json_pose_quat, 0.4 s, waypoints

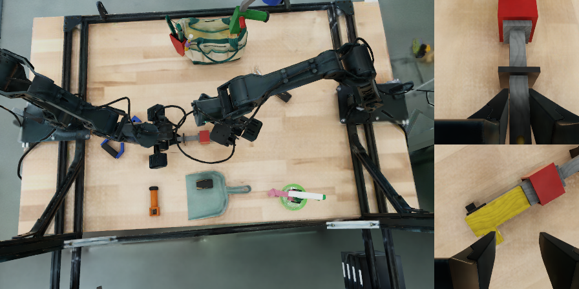R -62 -19 90, 0 17 -99, 47 87 15, 36. L -83 128 28, 1 -71 -71, -100 -2 0, 14. Camera -319 11 986, 22 -1 -98, -6 -100 -1
{"right": {"position": [-0.062, -0.019, 0.090], "rotation": [0.019, -0.242, -0.967, -0.083], "gripper": 0.036}, "left": {"position": [-0.083, 0.128, 0.028], "rotation": [0.269, 0.660, -0.647, 0.272], "gripper": 0.014}}

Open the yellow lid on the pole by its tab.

{"right": {"position": [-0.053, -0.041, 0.069], "rotation": [-0.002, 0.016, -1.000, 0.003], "gripper": 0.030}, "left": {"rotation": [0.270, 0.660, -0.646, 0.272], "gripper": 0.000}}
